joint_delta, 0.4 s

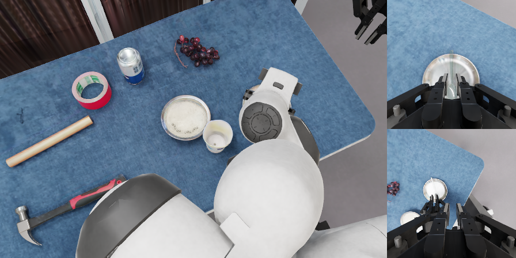R joints -5 -35 -17 -136 -10 102 0, 336 -419 381, 0 0 -100, -88 -47 0, 13. L joints -71 35 5 -113 -73 189 11, 384 -321 85, 38 -44 -81, -75 -66 0, 15. Camera 112 5 859, 33 -13 -93, -37 -93 0

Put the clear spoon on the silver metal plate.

R500500500500500500500501 L373400626387548465420501
